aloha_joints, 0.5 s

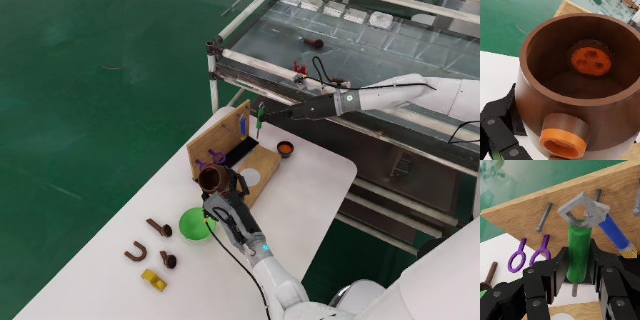R joints 32 -65 -16 79 -96 -26 66, 557 -101 203, 78 50 -39, 21 -78 -59, 15. L joints -35 66 57 -34 -37 55 52, 533 144 168, 91 -39 -13, -27 -81 53, 86. Camera 135 486 928, 40 -46 -79, -75 -66 0
[-0.608, 1.157, 0.998, -0.601, -0.642, 0.953, 0.905, 0.89, 0.562, -1.128, -0.273, 1.379, -1.677, -0.459, 1.149, 0.16]

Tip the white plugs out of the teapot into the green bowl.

[-0.585, 1.156, 0.951, -0.568, -0.709, 0.919, 0.700, 0.84, 0.498, -1.181, -0.337, 1.372, -1.785, -0.258, 0.932, 0.00]
